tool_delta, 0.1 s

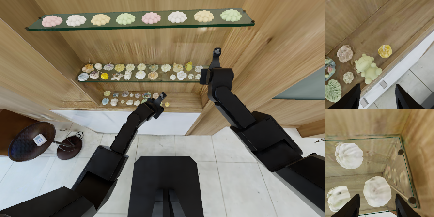R 227 375 390, 18 67 72, 98 -11 -14, 42. L -24 533 314, 34 71 62, 72 23 -66, 41. Base. Camera 716, 0 87 49, 100 0 0

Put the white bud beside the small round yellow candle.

R500499504500500500499 L496495488501500496501 B500500500
